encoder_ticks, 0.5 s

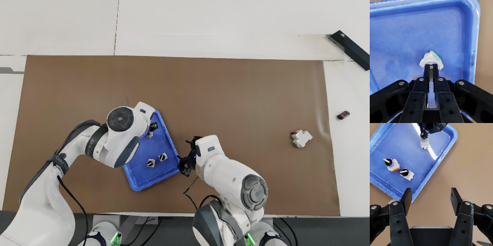R joints 27 -9 13 -132 21 150 -35, 445 -2 211, 25 40 -88, 86 -51 1, 62. L joints -29 8 1 -118 1 128 -44, 525 170 84, 0 0 -100, 31 -95 0, 7. Camera 448 7 870, 15 -2 -99, 1 -100 2
2354,1950,2192,552,2289,3751,1654,62,1717,2145,2055,708,2064,3499,1545,7

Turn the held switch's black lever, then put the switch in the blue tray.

2354,1950,2192,552,2289,3751,1654,62,1717,2151,2054,705,2064,3509,1544,4
